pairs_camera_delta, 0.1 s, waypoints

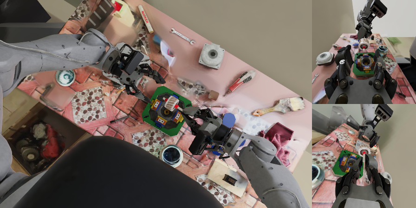R 86 23 921, -83 -51 20, 42 -83 -38, 7. L 0 -36 924, 83 55 -6, -56 82 -13, 61. Camera 1078, 0 -15 -99

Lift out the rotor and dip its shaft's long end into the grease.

R: position x=-2 y=-1 z=-2 rotation rx=+1.5 ry=-2.6 rz=+0.4 grip=-7 | L: position x=+7 y=+6 z=+0 rotation rx=-0.1 ry=+0.0 rz=-0.1 grip=+1
